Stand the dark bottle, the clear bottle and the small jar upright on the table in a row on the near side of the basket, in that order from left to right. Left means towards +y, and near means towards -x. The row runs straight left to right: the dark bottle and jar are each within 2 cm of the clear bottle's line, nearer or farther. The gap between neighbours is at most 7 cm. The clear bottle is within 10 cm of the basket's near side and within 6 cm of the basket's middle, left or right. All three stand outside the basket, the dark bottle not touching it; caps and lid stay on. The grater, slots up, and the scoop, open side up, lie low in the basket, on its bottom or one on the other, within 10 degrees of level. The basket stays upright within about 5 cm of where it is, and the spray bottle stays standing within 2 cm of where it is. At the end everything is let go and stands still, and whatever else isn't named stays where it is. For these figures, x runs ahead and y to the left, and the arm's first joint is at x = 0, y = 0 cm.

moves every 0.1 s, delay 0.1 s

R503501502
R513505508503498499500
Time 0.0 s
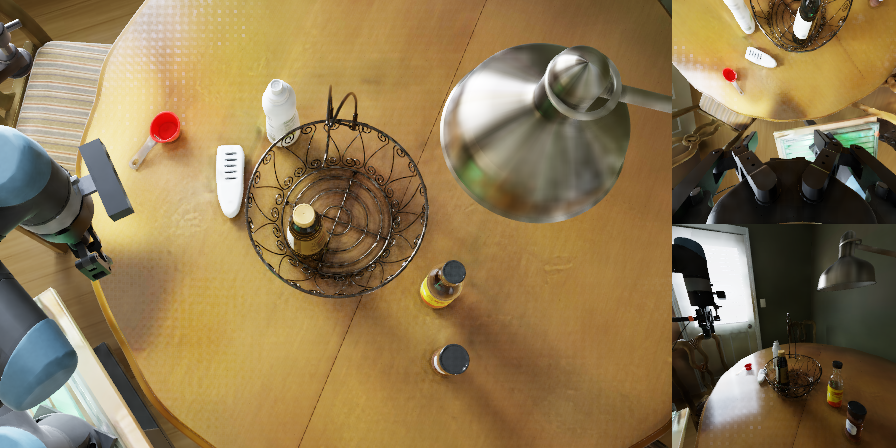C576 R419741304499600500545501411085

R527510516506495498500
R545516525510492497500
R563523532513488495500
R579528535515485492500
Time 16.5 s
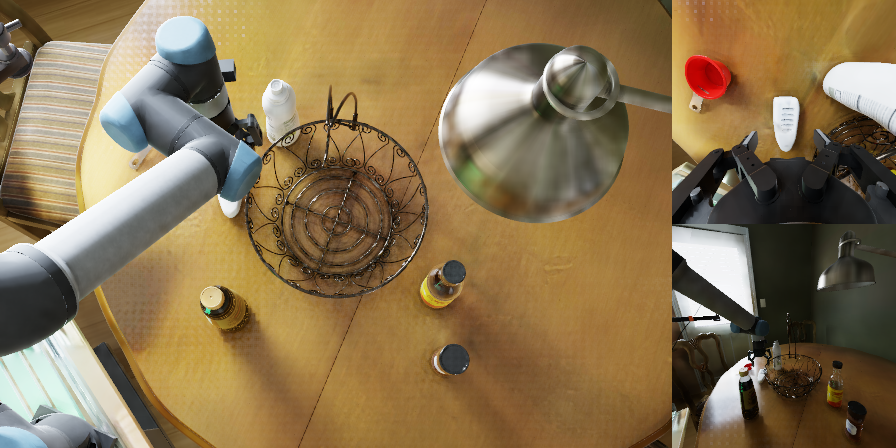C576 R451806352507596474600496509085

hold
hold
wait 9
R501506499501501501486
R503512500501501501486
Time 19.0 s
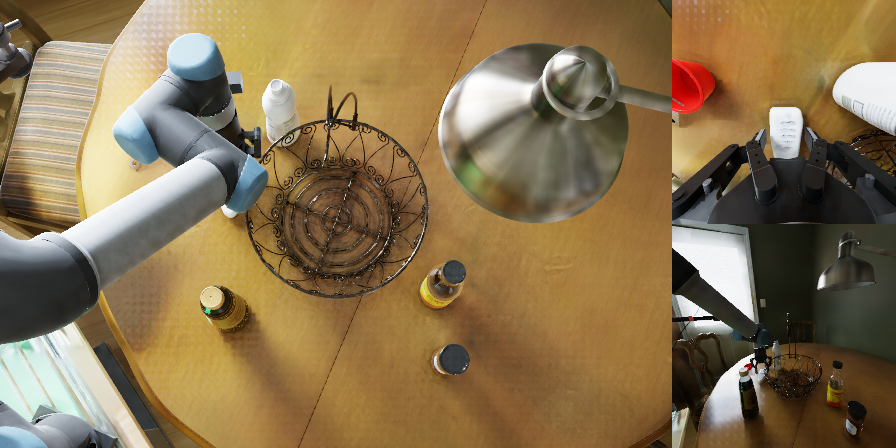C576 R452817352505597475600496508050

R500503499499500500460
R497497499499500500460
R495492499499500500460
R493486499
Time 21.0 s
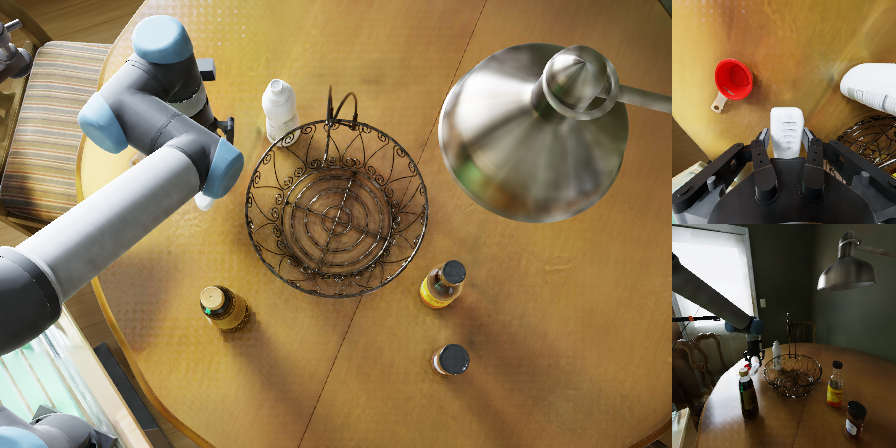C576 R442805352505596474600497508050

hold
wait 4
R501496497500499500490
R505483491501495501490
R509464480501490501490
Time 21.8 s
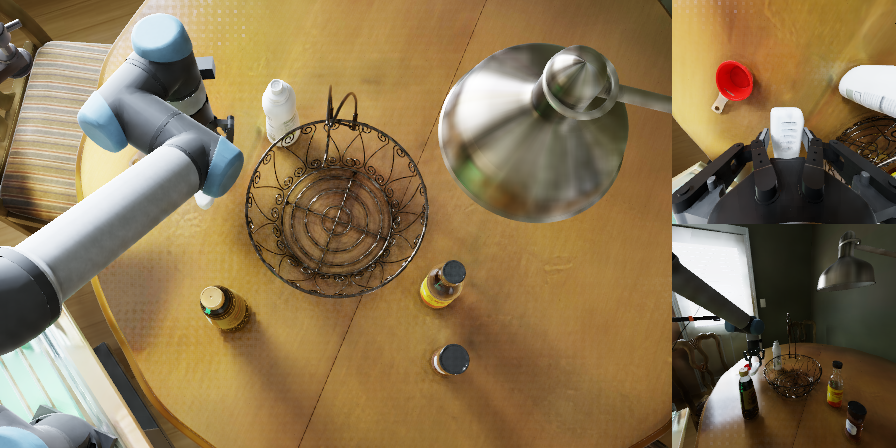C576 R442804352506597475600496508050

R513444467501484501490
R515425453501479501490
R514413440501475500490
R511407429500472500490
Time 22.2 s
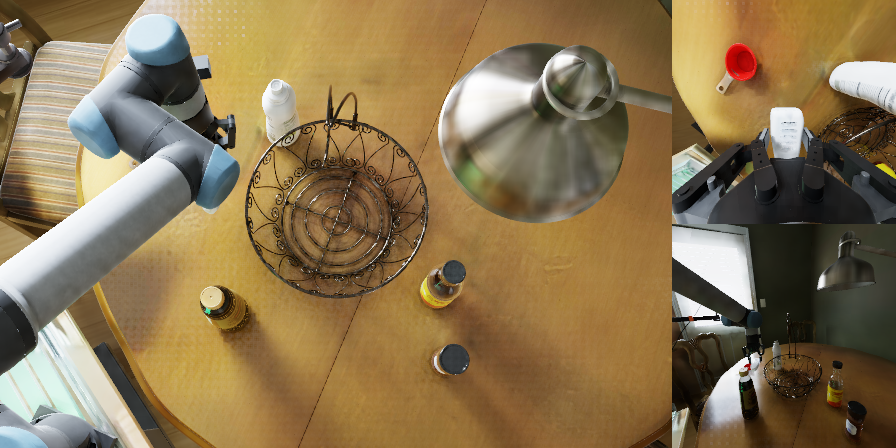C576 R446790345508597477597497522050

R507407423500470500490
R502414421499471499490
R498425425498473499490
R495440434498477499490
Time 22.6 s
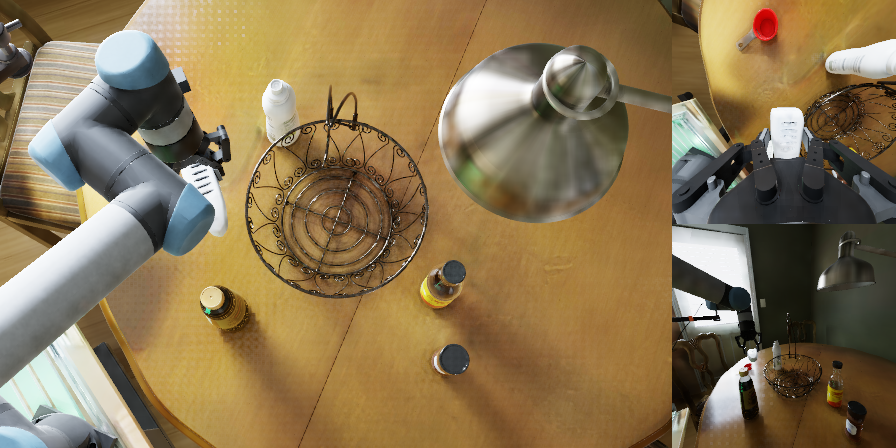C576 R447767327514597480589496545050

R494457448498483499490
R495473465499489500490
R497486478499493500490
R498494488499497500490
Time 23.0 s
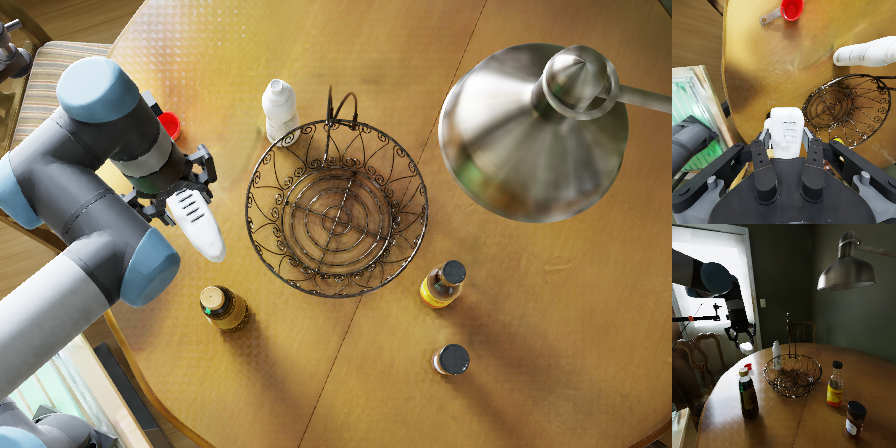C576 R446757316517597481582496557050

R499499493
R500501495
R500502496
R500502497
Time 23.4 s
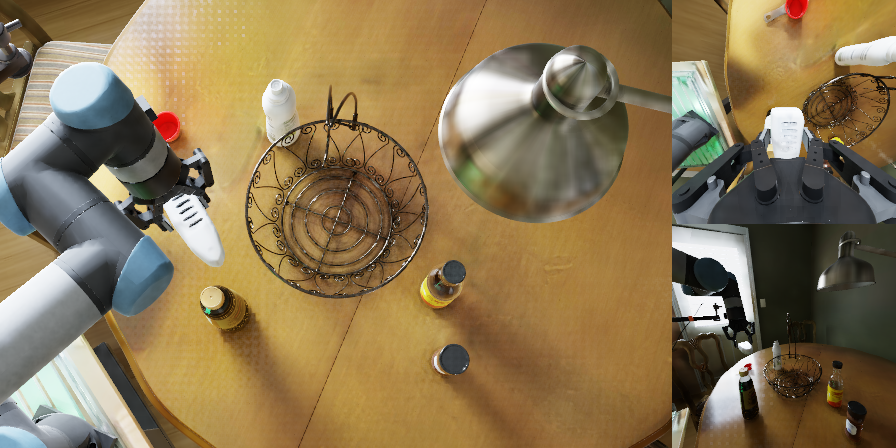C576 R446756315518597481581496558050

R500501498
hold
hold
hold
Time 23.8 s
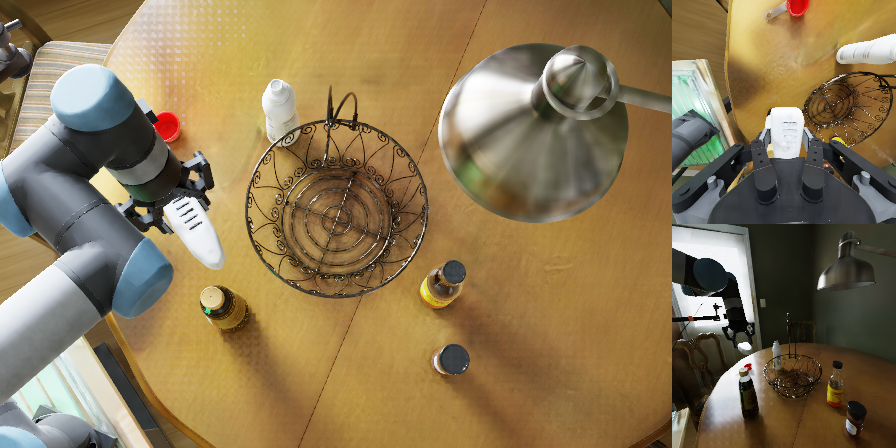C576 R446757314518597481582497558050

R503502503500499500490
R511508509501496501490
R523517518501491501490
R538529528501486502490
R553542537501480502490
R565554544502476502490
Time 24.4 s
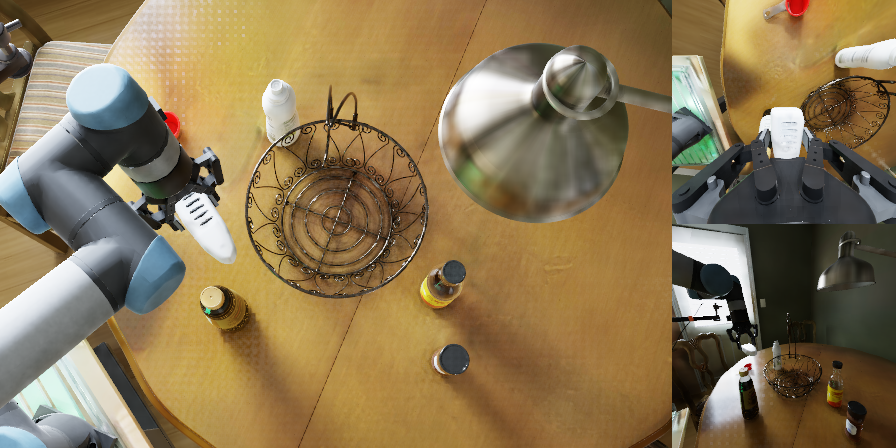C576 R452762318518597482577498564050

R575565547502472501490
R581575547502469500490
R584582544501467500490
R583587539501467499490
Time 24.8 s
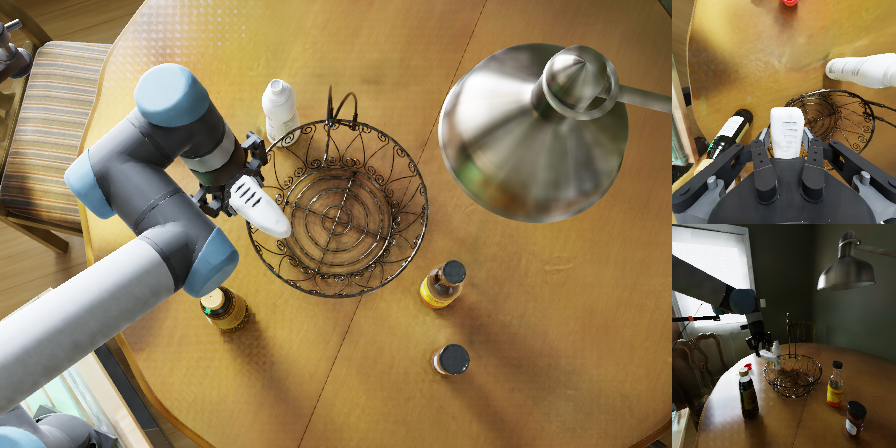C576 R469777329520597488560498580050

R579587532500467499490
R571584526500470498490
R561577519500473498490
R550565514500477498490
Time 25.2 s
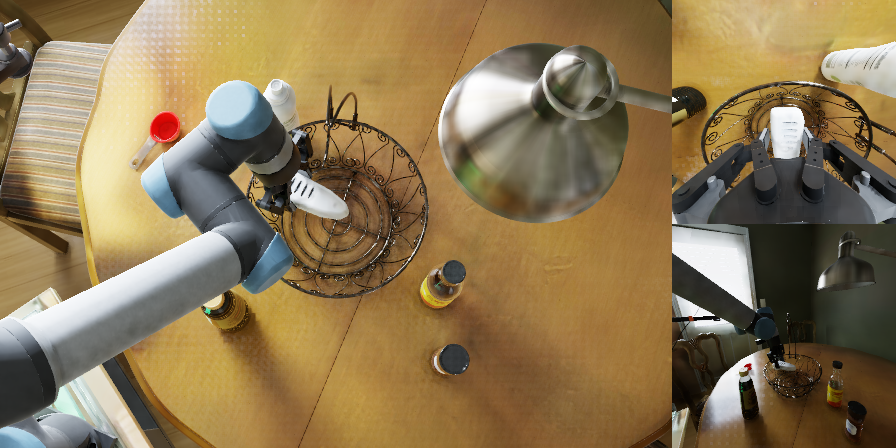C576 R487798336523597494536497593050

R536549510500483498490
R524532507500489498490
R515519505500494499490
R508510504501497499490
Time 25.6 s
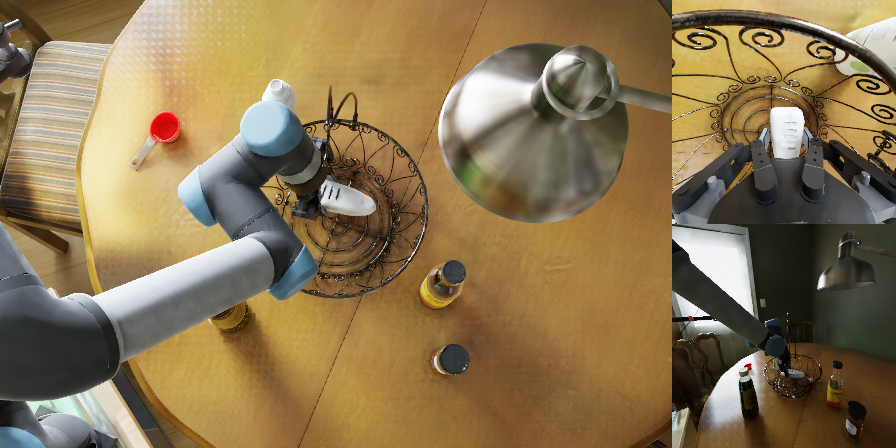C576 R495809338525597496524497597050

R505505503
R503503503
R502502502
R501501502
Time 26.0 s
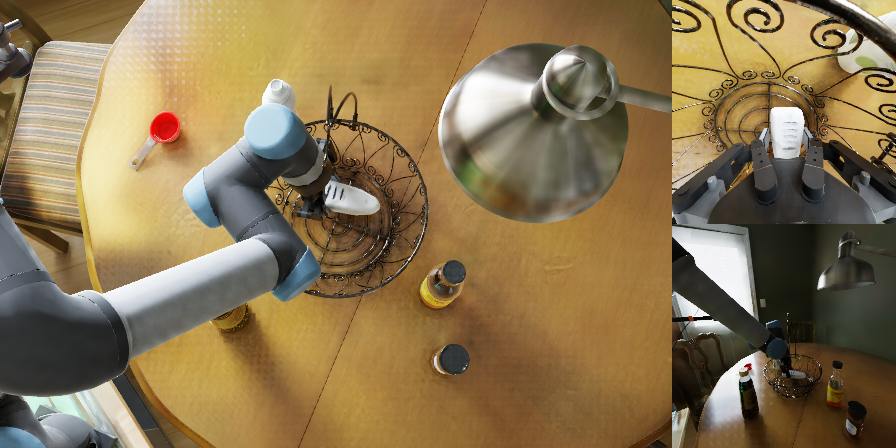C576 R496810338526597497522497597050

R501501501
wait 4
R502504501
R505508501
R506511501
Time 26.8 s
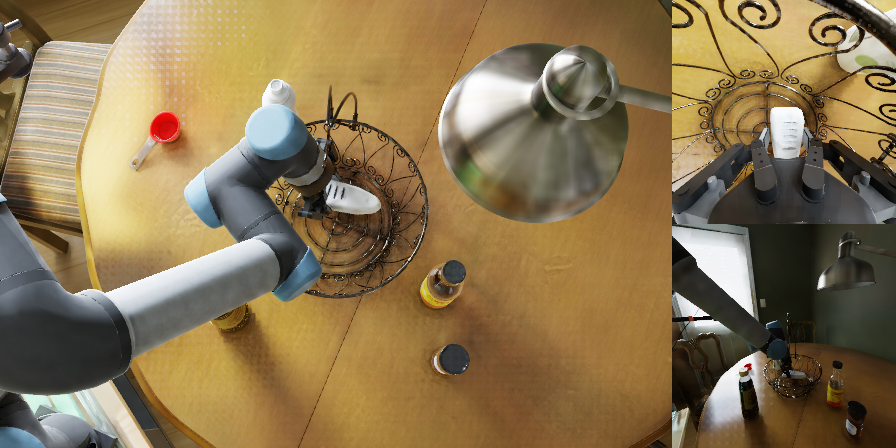C576 R497811339526597498522496597050

R505512501
R504511501
R502509500500500500520
R501506500500500500520
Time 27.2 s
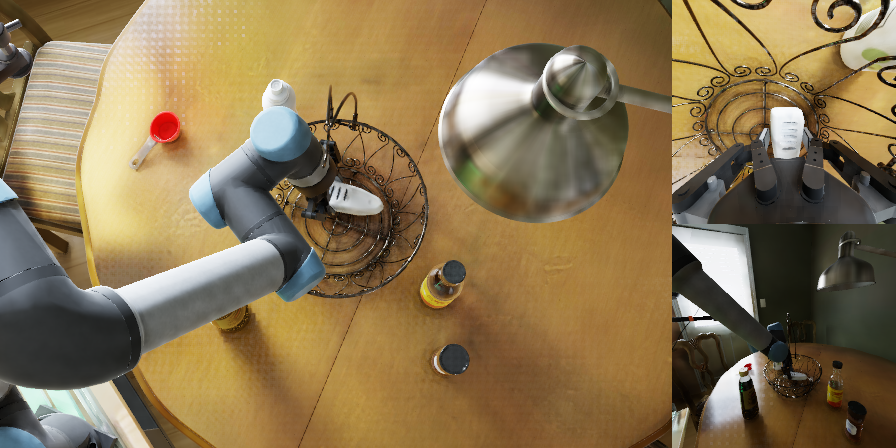C576 R498814339526597498522496597050

R500504500500500500520
R500503500499500500520
R498497499499500501518
R498490499
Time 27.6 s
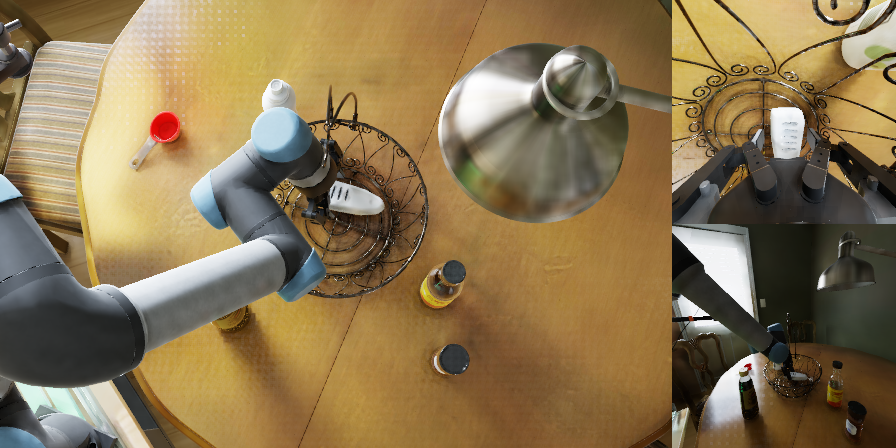C576 R498814339526597498522496597069

R497484499
R497479499
R495476500
R494475500
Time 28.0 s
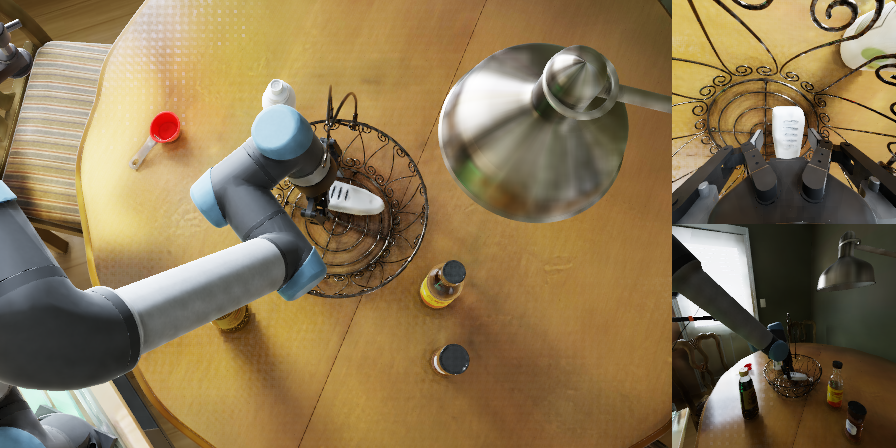C576 R498811338525597497522497597069

R494480500
R495485500
R496489501
R497493501
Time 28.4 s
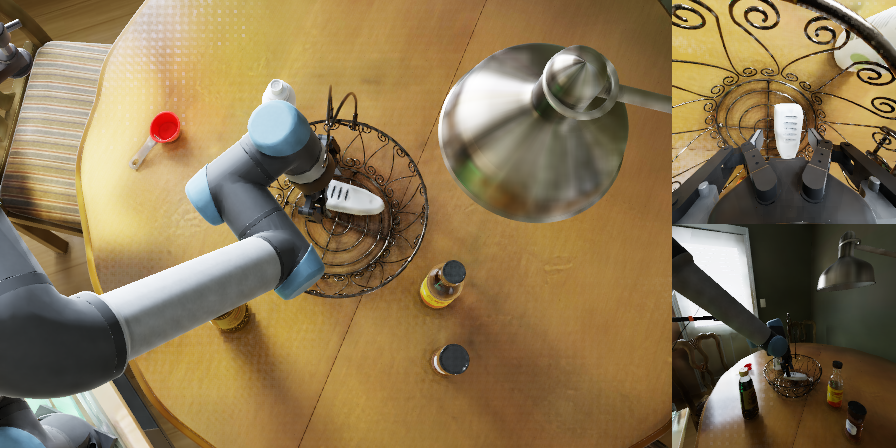C576 R497807338525597497523497597069

R497495501
R498496501
R498498500
hold
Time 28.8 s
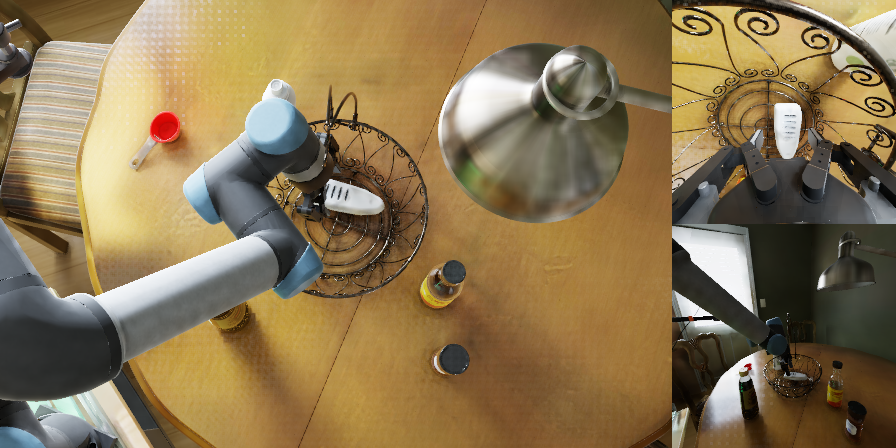C576 R497806339525597497522497597069

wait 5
R493493502500499500500
R472472506500495503500
R444447510500491506500
R418425510500488509500
